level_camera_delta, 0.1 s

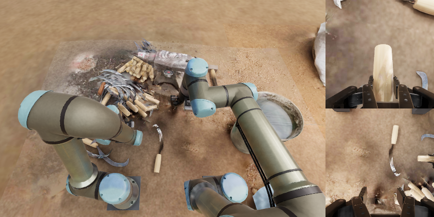R 98 733 450, -7 99 10, -100 -7 1, 58. L -242 1069 424, 10 99 -7, 5 -8 -100, 37. Camera 1197, 0 86 52, 100 0 0

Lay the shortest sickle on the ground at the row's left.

R500500500500500500501 L556512467494556501464
